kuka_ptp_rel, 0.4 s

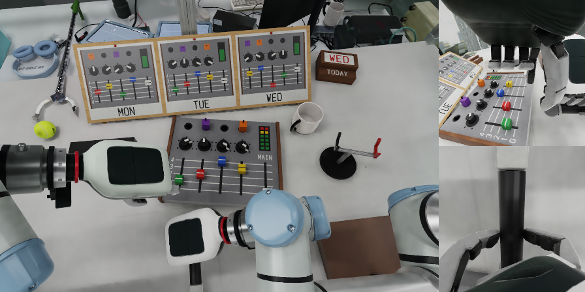R joints 12 -45 114 -234 -98 -157, 206 62 71, 4 -2 -100, 2 100 -2, 29, tips 26 106 205, 29 148 205, 11 102 144, -14 105 142, -31 108 141. L joints -35 -127 -133 62 118 133, 331 131 211, 0 0 -100, 25 -97 0, 59, tips -32 87 216, -35 159 216, -14 98 148, 10 103 143, 26 109 141. Camera 157 -4 779, 46 -5 -89, -12 -99 0

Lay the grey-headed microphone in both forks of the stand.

R: PTP_REL {A1 6.58, A2 -3.60, A3 7.62, A4 -17.43, A5 9.76, A6 17.36}
R: GRIP(0.0)
L: GRIP(65.2)
